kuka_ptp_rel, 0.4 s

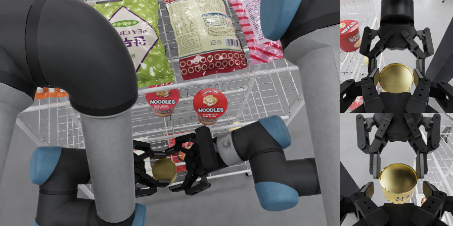R joints -185 -14 127 -196 -34 -98, 372 60 -221, 0 83 -56, 100 0 0, 85. L joints -195 -10 124 -226 -144 64, 372 78 -197, -1 -84 -55, -100 0 1, 59. Camera 129 101 594, 44 -8 -89, -17 -99 0

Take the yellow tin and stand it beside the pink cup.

R: PTP_REL {A1 -0.74, A2 6.67, A3 -2.84, A4 -9.06, A5 -0.33, A6 6.34}
L: PTP_REL {A1 -0.10, A2 1.99, A3 0.71, A4 -10.32, A5 2.90, A6 -9.36}
L: GRIP(18.4)
